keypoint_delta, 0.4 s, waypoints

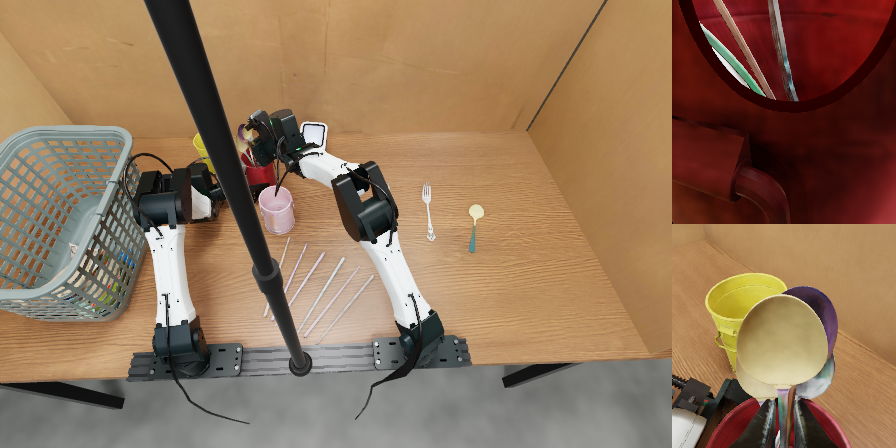R -229 696 729, -73 39 56, 61 1 79, 9. L -235 821 713, 78 15 60, 61 -2 -79, 89. Camera 852, 1 84 55, 100 -1 0

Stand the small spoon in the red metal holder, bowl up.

R503522494505503506494503492 L500500500497500504503500496
